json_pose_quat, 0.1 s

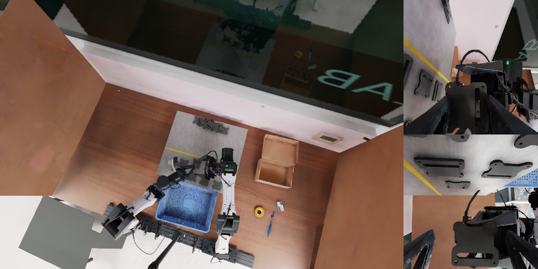R 382 0 213, -17 84 -51, -98 -18 3, 78. L 373 24 220, 75 -66 -7, 6 -4 100, 39. Camera 228 -86 1475, 25 10 -96, 31 -95 -1
{"right": {"position": [0.382, 0.000, 0.213], "rotation": [0.307, -0.664, 0.560, 0.389], "gripper": 0.078}, "left": {"position": [0.373, 0.024, 0.220], "rotation": [0.623, 0.665, 0.304, 0.278], "gripper": 0.039}}

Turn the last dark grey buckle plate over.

{"right": {"position": [0.379, 0.004, 0.219], "rotation": [0.305, -0.662, 0.558, 0.395]}, "left": {"position": [0.374, 0.024, 0.227], "rotation": [0.627, 0.661, 0.298, 0.283], "gripper": 0.000}}
